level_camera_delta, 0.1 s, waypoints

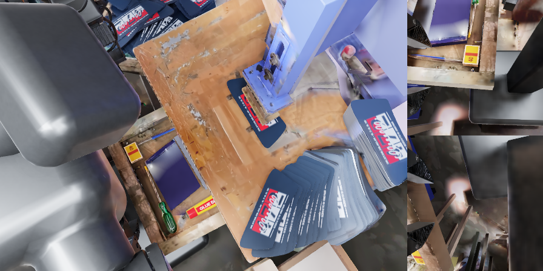R -212 1032 34, -7 85 52, -38 -50 77, 58. L -199 934 312, 17 94 -29, -49 34 81, 59. Camera 957, 0 97 24, 100 0 0

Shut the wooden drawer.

R524498516500500500501 L499500500500500500499
